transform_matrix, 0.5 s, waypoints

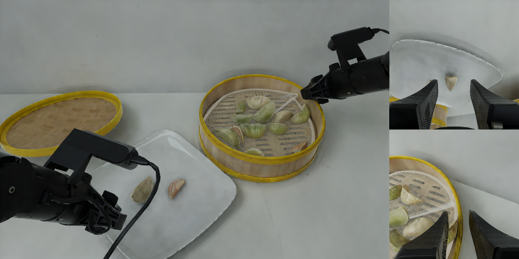R 549 -228 88, 63 31 -71, 42 -91 -2, 25. L 267 170 98, 40 -19 -90, 42 91 0, 44. Camera 9 23 531, 70 0 -72, -1 -100 -2
right matrix: 0.656 0.415 0.631 0.549 0.281 -0.909 0.306 -0.228 0.701 -0.024 -0.713 0.088; gripper: 0.025
left matrix: -0.814 0.420 0.401 0.267 0.376 0.908 -0.188 0.170 -0.442 -0.002 -0.897 0.098; gripper: 0.044

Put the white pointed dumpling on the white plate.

right matrix: 0.655 0.410 0.635 0.541 0.277 -0.912 0.303 -0.233 0.703 -0.023 -0.711 0.117; gripper: 0.026
left matrix: -0.814 0.420 0.400 0.267 0.376 0.907 -0.188 0.170 -0.442 -0.002 -0.897 0.098
